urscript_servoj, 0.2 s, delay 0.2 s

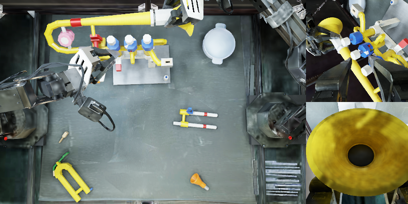R joints -47 20 -29 27 90 134, 281 -54 269, -22 41 -88, -97 -8 21, 40. L joints 12 -21 26 31 35 51, 155 85 310, 44 -69 -57, -31 47 -82, 29. Camera 1 -5 857, 8 -2 -100, 0 -100 2
servoj([-0.8259, 0.3573, -0.5082, 0.4791, 1.5675, 2.3419]) # right
rq_move(90) # right
servoj([0.2061, -0.3737, 0.4583, 0.5493, 0.6196, 0.8854]) # left
rq_move(138) # left

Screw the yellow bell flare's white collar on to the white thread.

servoj([-0.9080, 0.5827, -0.7757, 0.7436, 1.8590, 2.4842]) # right
rq_move(255) # right
rq_move(137) # left
